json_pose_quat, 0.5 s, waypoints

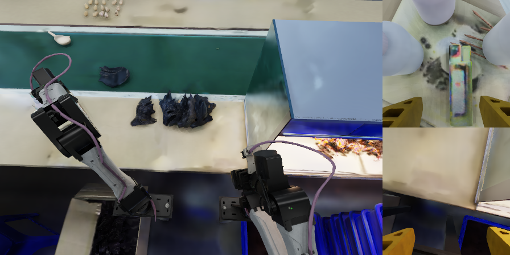R 104 -163 121, 51 13 -85, 24 -97 0, 64. L 349 561 52, 17 46 -87, 92 -38 -2, 51. Camera -82 13 810, 44 2 -90, 4 -100 0
{"right": {"position": [0.104, -0.163, 0.121], "rotation": [0.032, -0.955, -0.118, -0.272], "gripper": 0.064}, "left": {"position": [0.349, 0.561, 0.052], "rotation": [0.150, -0.806, -0.534, -0.205], "gripper": 0.051}}

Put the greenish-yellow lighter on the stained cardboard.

{"left": {"position": [0.349, 0.541, 0.109], "rotation": [0.148, -0.803, -0.533, -0.220], "gripper": 0.052}}
